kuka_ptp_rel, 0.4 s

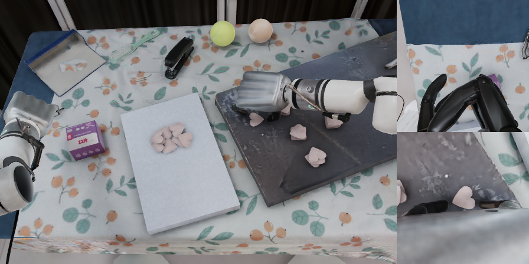R joints 72 -91 -7 -52 -110 39 14, 475 -48 37, -3 1 -100, 28 96 0, 44, tips -14 92 126, -24 130 141, -27 82 85, -45 82 84, -55 84 61. L joints -74 -69 29 -117 3 74 50, 371 417 105, -13 11 -99, 99 -2 -13, 53, tips 31 87 125, 48 131 135, 39 81 78, 58 80 75, 65 81 53. Camera 21 16 740, 50 8 -86, 4 -100 -7

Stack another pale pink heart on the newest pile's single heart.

R: PTP_REL {A1 3.12, A2 4.66, A3 1.05, A4 -6.08, A5 0.95, A6 -2.23, A7 -0.39}
R: GRIP(52.1)
L: GRIP(55.5)
